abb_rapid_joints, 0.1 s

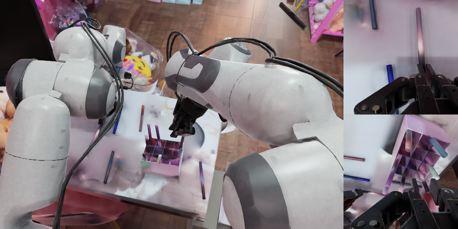R joints 47 6 -22 -127 37 128 -113, 445 58 191, -17 40 -90, -93 -38 1, 23. L joints 0 49 10 -82 0 93 12, 530 355 37, -63 4 -78, 6 100 0, 9. Camera -89 -66 969, 60 15 -79, 24 -97 0
T_ROB_R: MoveAbsJ [47.5,5.9,-22.1,-127.3,37.5,128.2,-112.7], vmax, fine, tool0;
T_ROB_R: g_MoveTo 23.3;
T_ROB_L: MoveAbsJ [0.0,49.1,10.3,-82.3,-0.5,92.8,11.7], vmax, fine, tool0;
T_ROB_L: g_MoveTo 8.7;

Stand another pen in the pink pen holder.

T_ROB_R: MoveAbsJ [49.1,3.2,-22.2,-128.6,27.1,127.7,-109.7], vmax, fine, tool0;
T_ROB_R: g_MoveTo 28.2;
T_ROB_L: MoveAbsJ [-2.3,33.9,10.1,-97.9,2.2,99.5,15.0], vmax, fine, tool0;
T_ROB_L: g_MoveTo 0.2;
